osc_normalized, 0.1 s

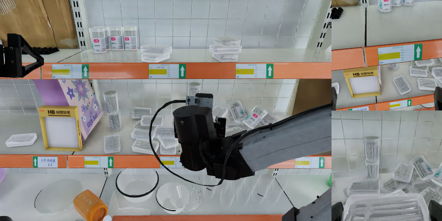R 278 -132 155, 97 -25 -6, -25 -97 6, 84. L 174 263 350, 93 -16 -33, -17 -99 0, 98. Camera -215 -20 438, 89 -2 -46, -2 -100 0

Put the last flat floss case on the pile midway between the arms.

[-0.089, 0.059, 0.127, -0.006, -0.009, 0.071, -0.48, 0.000, 0.000, 0.000, 0.000, 0.000, 0.000, -1.00]
